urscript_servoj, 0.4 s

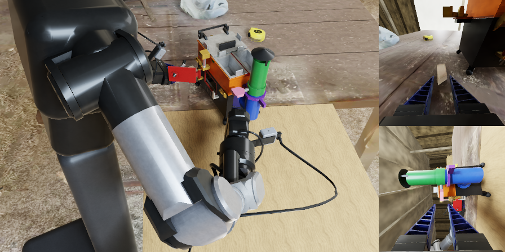R joints -18 -58 54 -91 -19 -44 25, 363 -94 179, 57 82 4, -1 6 -100, 33. L joints 9 33 -28 -85 67 -27 125, 389 287 14, 97 -6 -24, -6 -100 1, 42. Camera -108 -718 895, 32 61 -73, 89 -46 0
servoj([-0.3155, -1.0149, 0.9464, -1.5801, -0.3256, -0.7754, 0.4410]) # right
rq_move(173) # right
servoj([0.1609, 0.5833, -0.4866, -1.4777, 1.1746, -0.4690, 2.1788]) # left
rq_move(152) # left

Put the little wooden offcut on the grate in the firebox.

rq_move(176) # right
servoj([0.1533, 0.5808, -0.4858, -1.4707, 1.1768, -0.4645, 2.1768]) # left
